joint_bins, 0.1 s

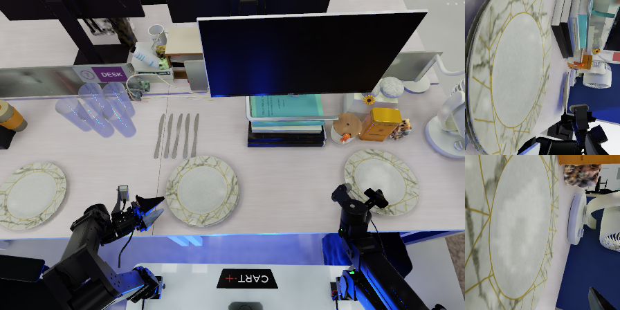R joints 7 55 11 9 44 -62, 255 -396 74, 66 -63 -42, 29 -30 91, 76. L joints 37 83 34 -51 71 11, 233 277 91, 53 -79 -32, 17 -27 95, 87. Camera 7 11 927, 43 4 -90, 0 -100 -4

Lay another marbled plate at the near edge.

130 126 128 125 129 130 255 128 128 128 127 128 128 255
